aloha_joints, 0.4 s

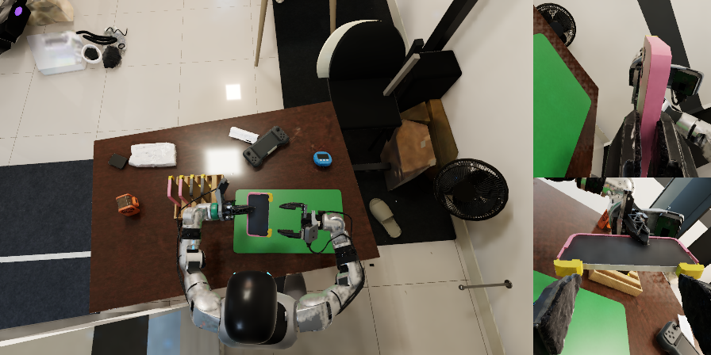R joints -36 -48 20 12 39 -32 69, 275 -70 216, 9 99 -5, 85 -5 52, 78. L joints -58 37 -8 31 -59 72 -69, 311 32 213, 3 -99 11, -52 8 85, 10. Camera 73 -29 1151, 35 1 -94, 0 -100 -1
[-1.005, 0.637, -0.148, 0.548, -1.034, 1.265, -1.205, 0.13, -0.637, -0.845, 0.352, 0.204, 0.684, -0.563, 1.198, 0.99]

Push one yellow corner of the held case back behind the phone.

[-1.006, 0.637, -0.148, 0.548, -1.034, 1.264, -1.205, 0.00, -0.612, -0.824, 0.404, 0.053, 0.590, -0.484, 1.055, 0.99]
